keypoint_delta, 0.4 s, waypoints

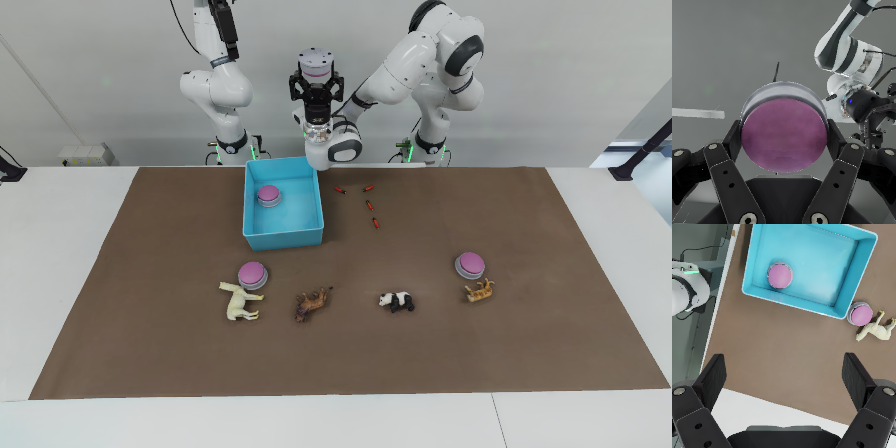R -230 356 731, 1 100 0, 38 -1 -92, 87. L -42 412 792, 0 -100 0, -100 0 2, 79. Camera 891, 2 81 58, 100 -2 0

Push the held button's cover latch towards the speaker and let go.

R522486514502501502506498494 L500500500540500499460500501
